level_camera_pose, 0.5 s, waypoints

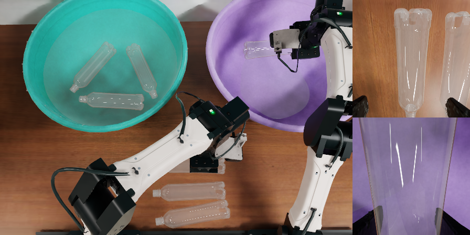R 345 764 539, -7 91 40, -8 -41 91, 49. L 55 775 201, -1 100 0, -1 0 -100, 70. Camera 900, -2 93 37, 100 2 0
R586691385493591540492459591049 L514694300499600500499500400070

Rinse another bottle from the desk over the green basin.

R586698386493591540492460591007 L514700300499600500499500400071
